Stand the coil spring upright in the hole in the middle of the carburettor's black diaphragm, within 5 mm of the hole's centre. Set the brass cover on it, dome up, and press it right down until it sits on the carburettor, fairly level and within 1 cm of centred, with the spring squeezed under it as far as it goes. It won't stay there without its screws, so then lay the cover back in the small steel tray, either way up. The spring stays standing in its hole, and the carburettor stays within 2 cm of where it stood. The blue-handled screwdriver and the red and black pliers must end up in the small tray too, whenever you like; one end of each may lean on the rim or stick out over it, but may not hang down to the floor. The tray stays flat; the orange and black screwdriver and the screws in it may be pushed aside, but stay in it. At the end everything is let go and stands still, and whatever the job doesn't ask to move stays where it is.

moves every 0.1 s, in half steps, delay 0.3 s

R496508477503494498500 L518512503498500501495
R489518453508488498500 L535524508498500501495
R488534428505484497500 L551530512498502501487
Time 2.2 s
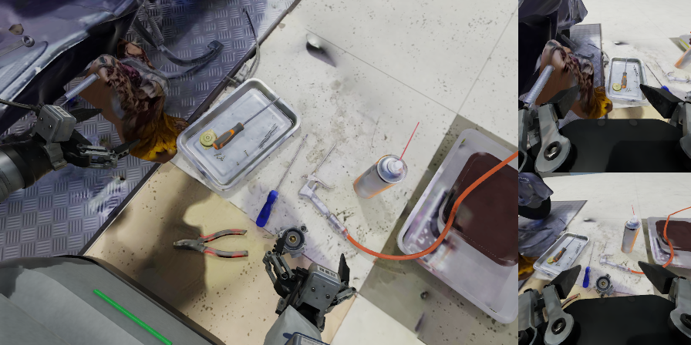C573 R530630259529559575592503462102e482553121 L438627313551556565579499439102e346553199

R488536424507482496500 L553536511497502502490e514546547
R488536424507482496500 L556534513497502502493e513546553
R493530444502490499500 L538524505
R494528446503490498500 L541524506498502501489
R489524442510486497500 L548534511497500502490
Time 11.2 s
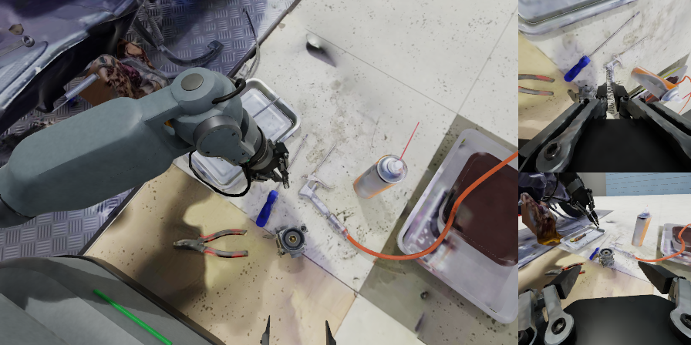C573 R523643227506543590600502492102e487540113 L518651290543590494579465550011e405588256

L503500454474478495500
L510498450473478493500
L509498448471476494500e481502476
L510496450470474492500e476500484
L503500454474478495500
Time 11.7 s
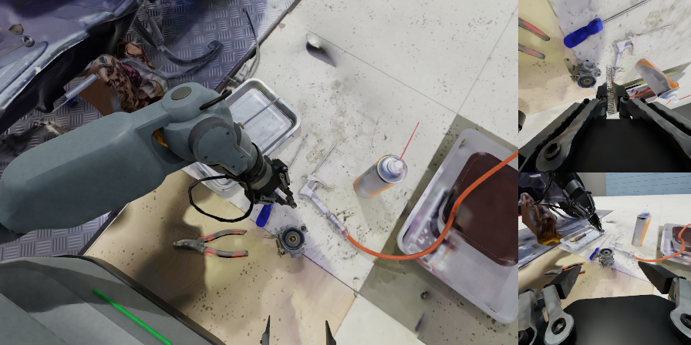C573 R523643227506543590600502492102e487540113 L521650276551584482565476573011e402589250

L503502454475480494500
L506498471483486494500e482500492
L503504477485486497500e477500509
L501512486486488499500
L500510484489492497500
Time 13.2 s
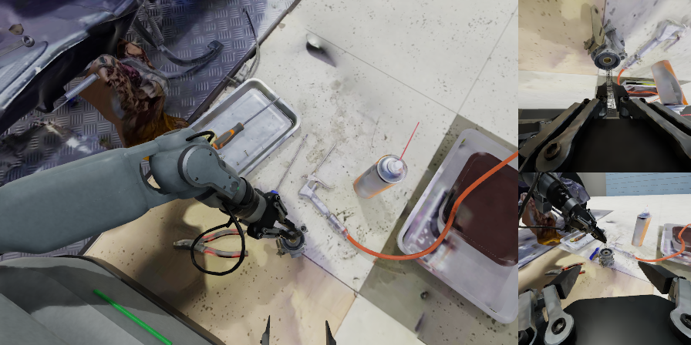C573 R523643227506543590600502492102e487540113 L524654260564571471541501591011e394589247

hold
L500508500
L499514498
L498518497
L501518497
L501520497
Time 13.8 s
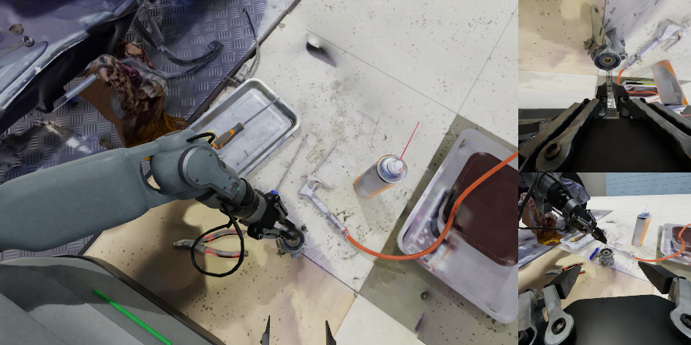C573 R523643227506543590600502492102e487540113 L524655260564571471541500591011e393589248

L501522497
L501518497
L502514499
L502512499e501500509
L502512499e501500509
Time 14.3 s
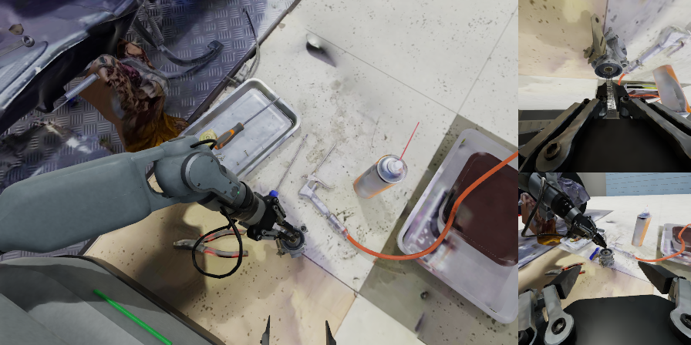C573 R523643227506543590600502492102e487540113 L523660260564571471541500591011e394589248

L500516500
L500514500
L500506500
hold
hold
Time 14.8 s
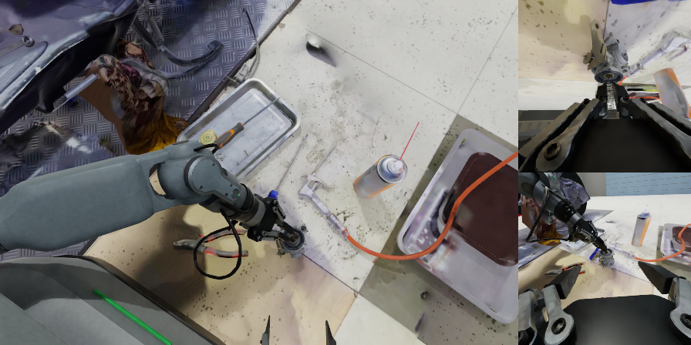C573 R523643227506543590600502492102e487540113 L523664260564571471541500591011e394589249

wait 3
L502498499500500500522
L502498499500500500522
L500500500500500500517
L500500500500500500505
hold
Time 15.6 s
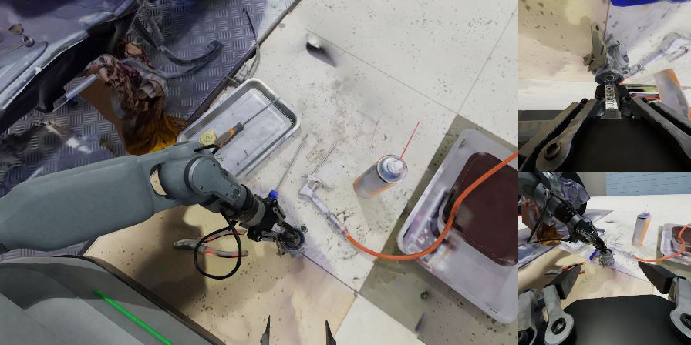C573 R523643227506543590600501492102e487540113 L523664260564571471541500591021e394589249

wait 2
L482490508
L465480516
L450478534503500501500
L446478543504502502500
L451480543
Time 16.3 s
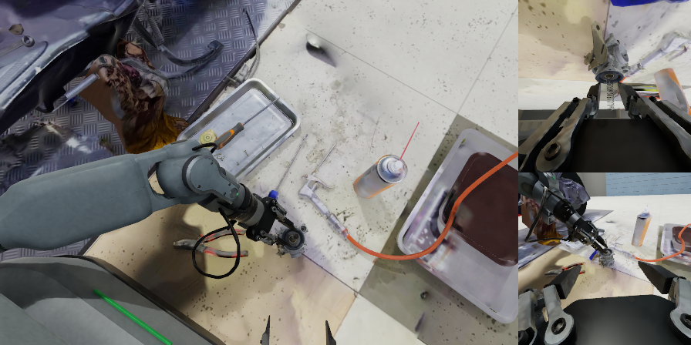C573 R523643227506543590600501492102e487540113 L522663260564571471541500591031e393589250

L459486552505508504508e487496521
L462492562510516508508e502496536
L468494572511516510506
L466500573510514508507
L466504573510514508506
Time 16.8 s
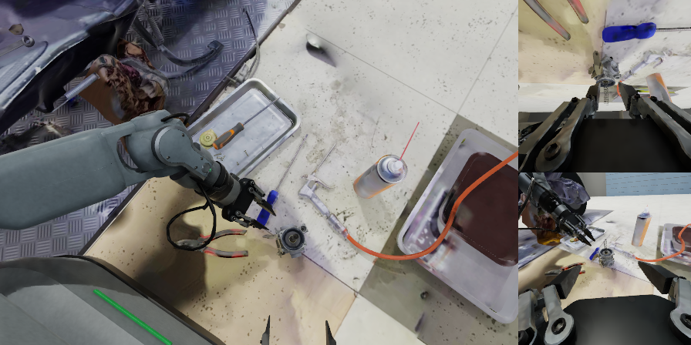C573 R523643227506543590600501492102e487540113 L510659270560574469546499589035e385587254

L466508569511516510500
L469504569511516510506
L466504569511516510505e512486548
L465506571511516510500e511486547
L467506570509514511506
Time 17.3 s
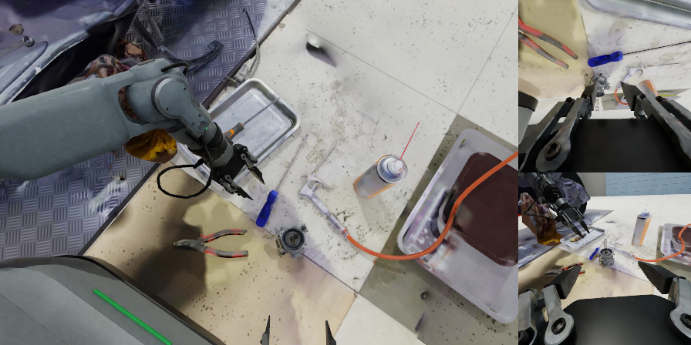C573 R523643227506543590600501492102e487540113 L502658287550580468558496581044e387585268

L464508572511514510505
L465508567511516510500
L459514564509516511506
L456516563509516511506
L452520561510516513500
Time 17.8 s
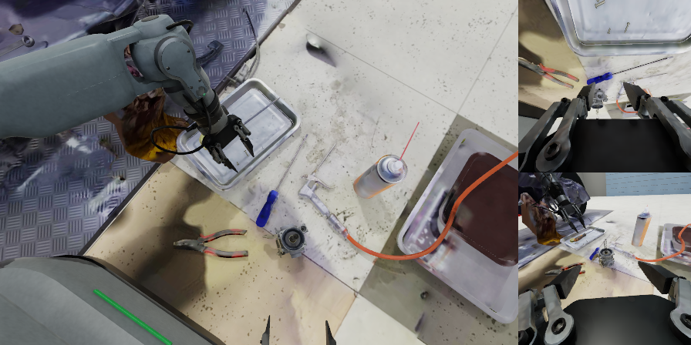C573 R523643227506543590600501492102e487540113 L494659303539587469570495571052e390580280

L452524556512516512506e500474544
L449530551511516510505e497474541
L443532550509516511500
L449532539509514511506
L456530533508512509505
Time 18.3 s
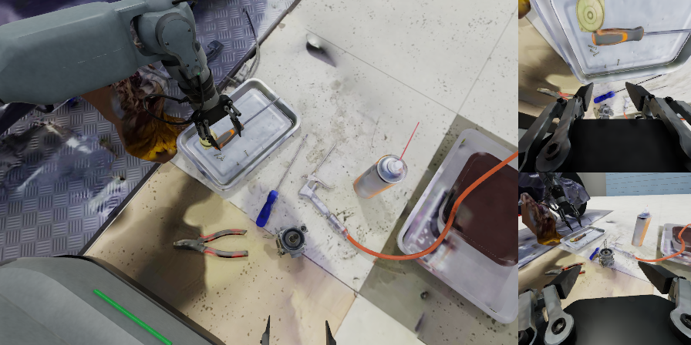C573 R523643227506543590600501492102e487540113 L484663318526592472581495559059e392575290

L463526524505510509500
L468522521504508507500
L473516518505506504500e491484519
L476514514504504502500e489484520
L478512513503504505500
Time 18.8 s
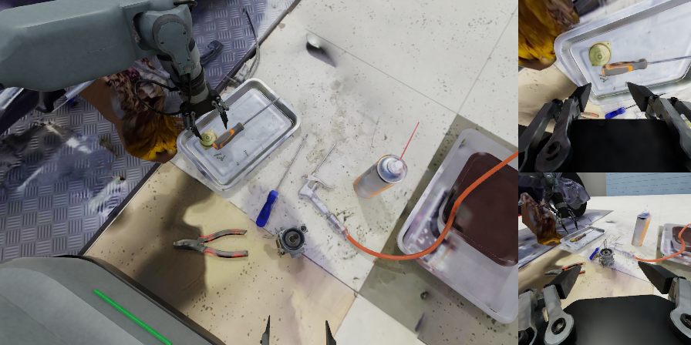C573 R523643227506543590600501492102e487540113 L474670326516595475587498549065e392572295

L483512507
L486510508502504503500
L486510508
L487508510503504501500
L490506506e495490512
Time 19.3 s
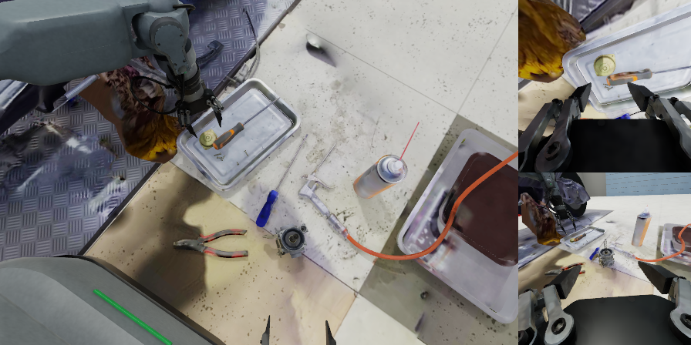C573 R523643227506543590600501492102e487540113 L469673329513596477589499546065e391570298

L492504502e497490511
L493502504
hold
hold
hold
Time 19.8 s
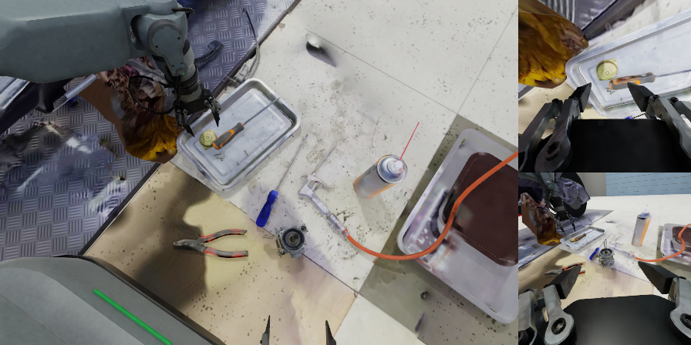C573 R523643227506543590600501492102e487540113 L468674330512597478590499544065e390568300

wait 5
L500518500
L499536498
L497538495
L497532495
L498526497
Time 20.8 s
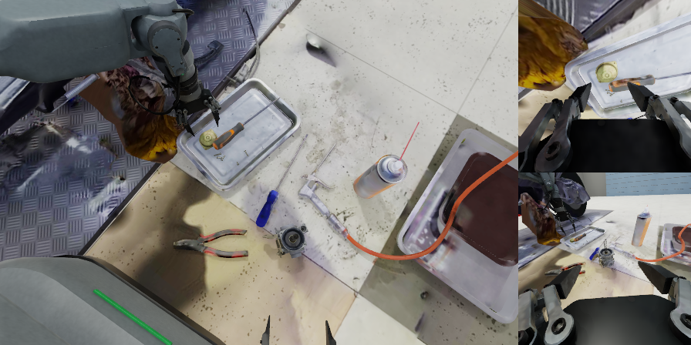C573 R523643227506543590600501492102e487540113 L468676330513597478590498544065e391568300

L498524497
L501522497
L502520499
L502512499499500503460
L500504500499500503460
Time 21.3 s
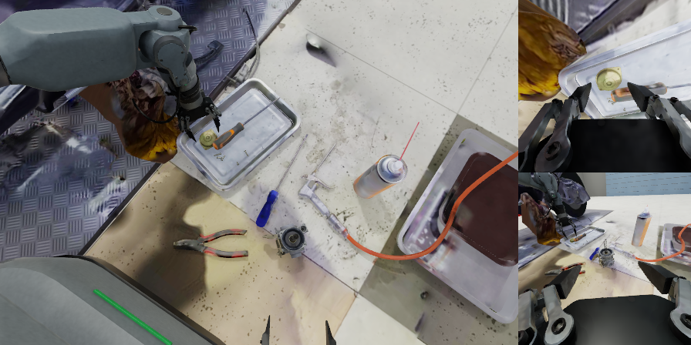C573 R523643227506543590600501492102e487540113 L467683330512597478590499544065e394570299

L502500499500500500460
L502500499500500500460
L501500497500500500460
L501500497500500500460
L497492502
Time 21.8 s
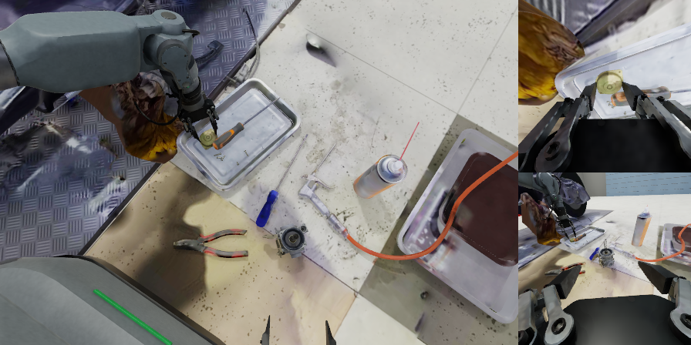C573 R523643227506543590600501492102e487540113 L467685330511597477590500544046e396570299

L491484505
L494470506
L498460501
L504458500
L504462500
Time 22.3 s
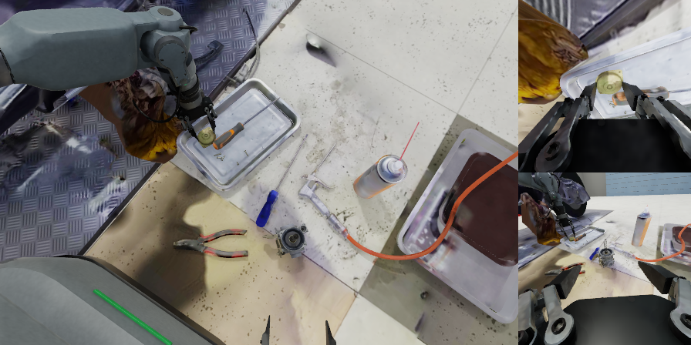C573 R523643227506543590600501492102e487540113 L466683331511597478590500544046e395569299

L503478498
L503490498
L501498497
hold
hold
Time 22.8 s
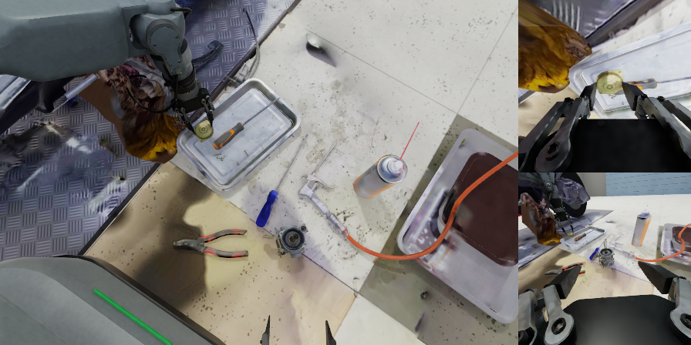C573 R523643227506543590600501492102e487540113 L466676331511597478590500544046e390568300

L512482486
L522466473
L541442455
L548428444
L558420436
L559420435
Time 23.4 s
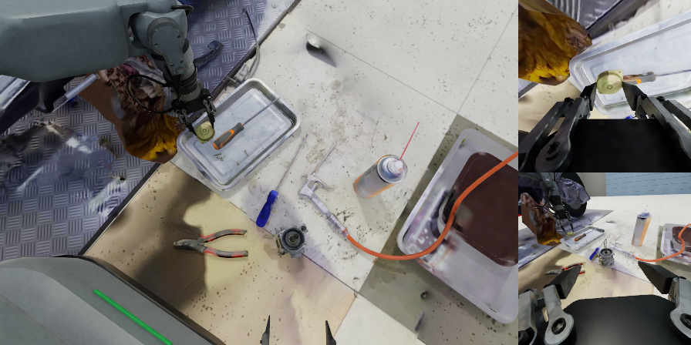C573 R523643227506543590600501492102e487540113 L468671328511597478589501545046e389568300

L555436440
L553452444e513490513
L546462445e515488517
L527476470
L528482465
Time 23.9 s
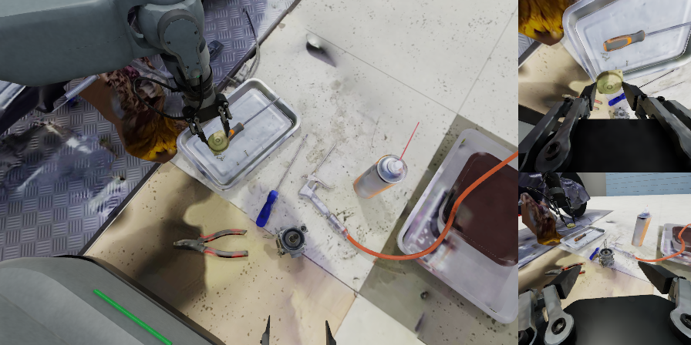C573 R523643227506543590600501492102e487540113 L480654313511597477589500545046e389569299

L537482453
L551478437e533498509
L533486462e521488516
L531494466
L538496454
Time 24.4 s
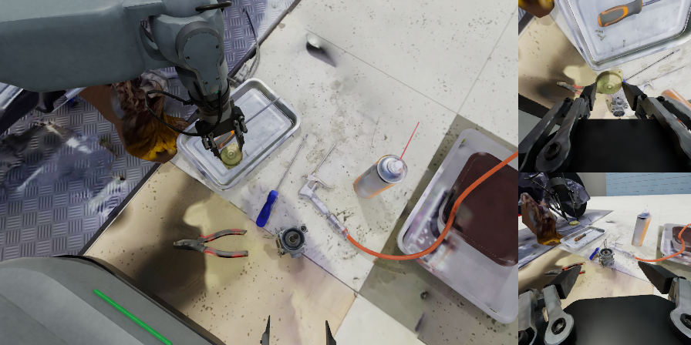C573 R523643227506543590600501492102e487540113 L489649302511597477589500545046e393568301

L551494437
L531496461
L529498462e526492508
L535500454e536492507
L549498441
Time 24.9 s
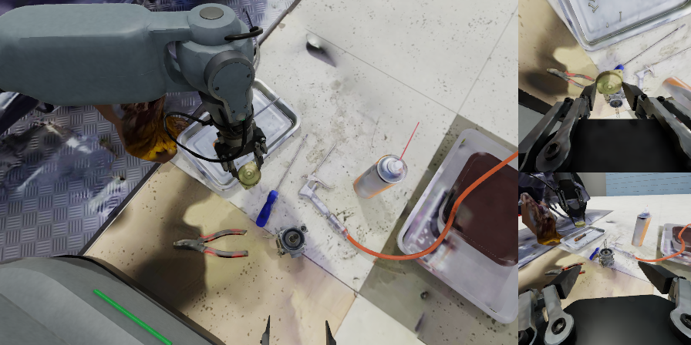C573 R523643227506543590600501492102e487540113 L498647291512597477590500544046e401568301

L531500461
L529500467
L537502457e539498496
L551498437e552498490
L528498465
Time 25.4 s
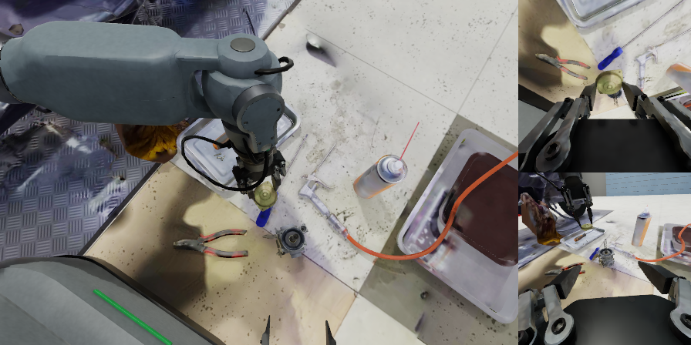C573 R523643227506543590600501492102e487540113 L506647281511597477590500544046e409568300

L524502470
L528506469
L534502459
L525504467
L518506475
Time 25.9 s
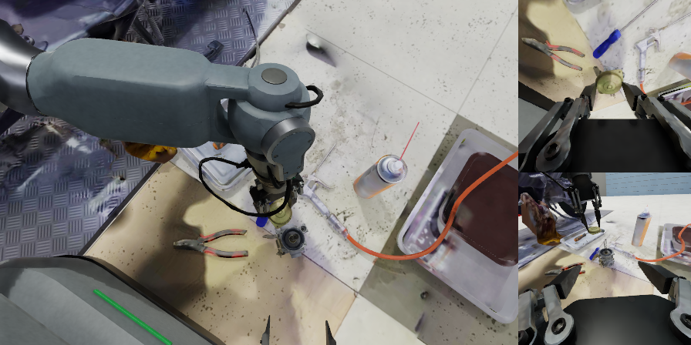C573 R523643227506543590600501492102e487540113 L515647271511597478590500545046e417569298

L515506477
L513506483e516496500
L510504485e514494501
L510502489
L512502488
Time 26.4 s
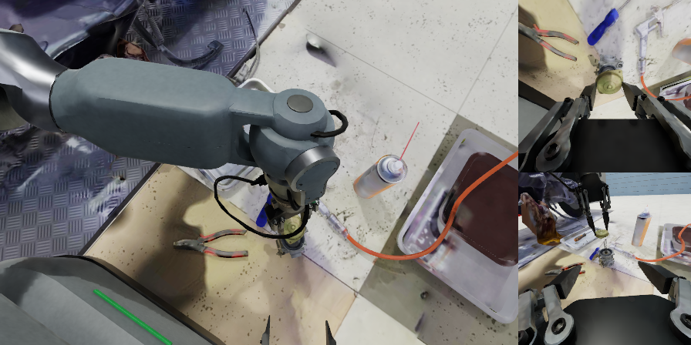C573 R523643227506543590600501492102e487540113 L520647264512597477590500544046e423569295

L511504487
L508504490
L505502492
L502500496
hold
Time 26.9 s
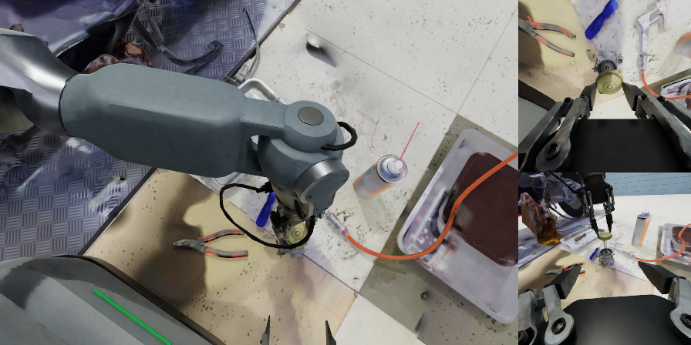C573 R523643227506543590600501492102e487540113 L522648262511597477590500544046e426569294

hold
L498516497
L495530496
L494544497
L497546499
L499530498
L499526498
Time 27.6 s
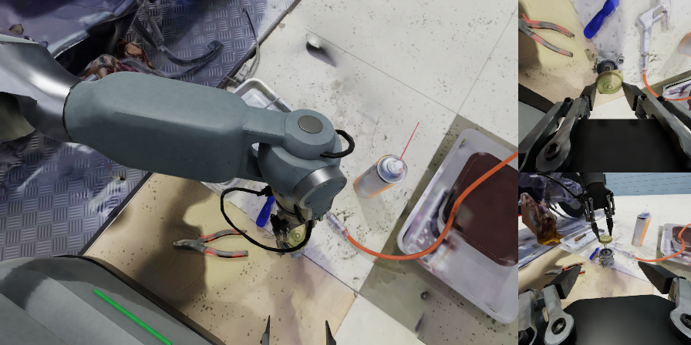C573 R523643227506543590600501492102e487540113 L523652261512597478590499544046e426570293

L501526497
L497528499
L497520499
L499516498
L499516498
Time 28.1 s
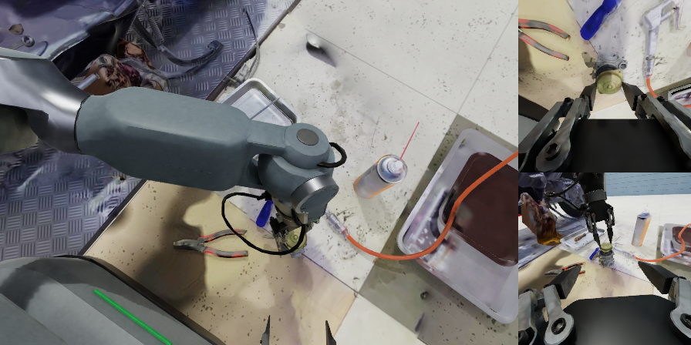C573 R523643227506543590600501492102e487540113 L523660261512597478590499544046e427572290

L497518499
L497512499
L499512498
L499514498
L499512498
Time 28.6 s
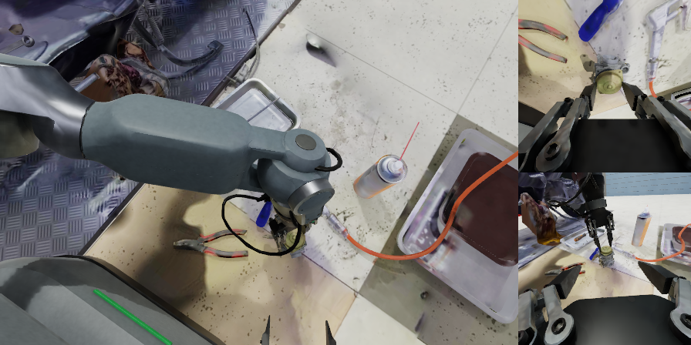C573 R523643227506543590600501492102e487540113 L522663261512597478590500544046e427573288

L499506498
L497506499
L497506499
L497506499
L497506499
L497506499
L497506499
L497506499
L497506499
L497506499
L497506499
L497506499
L497506499
L497486499
L497466499
L500450500
L505442501
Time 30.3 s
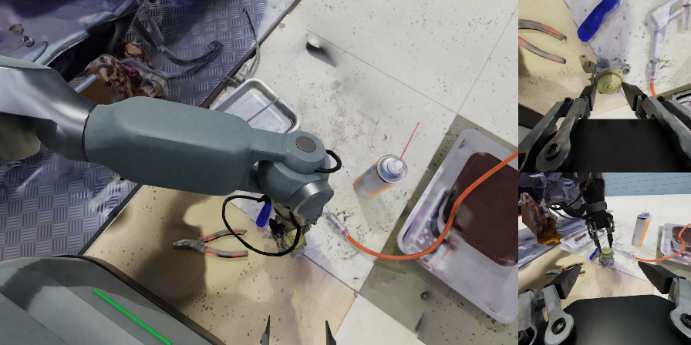C573 R523643227506543590600501492102e487540113 L522664261511597477590500544046e427573288

L505438501
L505434501
L498446529501494497490
L492458553501488497490
L491476547500490500490
